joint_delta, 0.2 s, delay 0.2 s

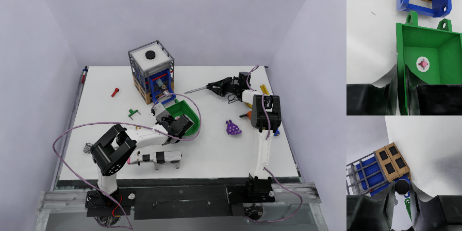R joints -3 142 95 11 -45 79, 581 -195 57, 61 68 -40, -45 -11 -88, 22. L joints -54 106 64 -19 -53 -78, 338 52 80, 82 24 -52, 46 -81 35, 10. Camera -169 60 981, 52 -3 -86, -3 -100 2

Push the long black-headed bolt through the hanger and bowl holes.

R524604535812455601478 L500500500500500500490
